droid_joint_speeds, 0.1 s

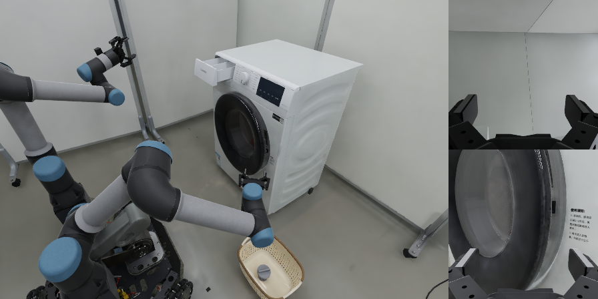R joints -207 -42 74 -33 18 -180, 812 -250 447, 70 71 0, 71 -70 0, 85. L joints -170 -88 111 -215 -81 -88, 551 528 893, 92 33 21, -20 -7 98, 84. Camera 233 -835 1245, 44 64 -63, 83 -56 0

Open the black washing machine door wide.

[0.12, 0.10, -0.20, 0.10, 0.12, 0.00, 0.00, 0.00, 0.00, 0.00, 0.00, 0.00, 0.00, 0.01]
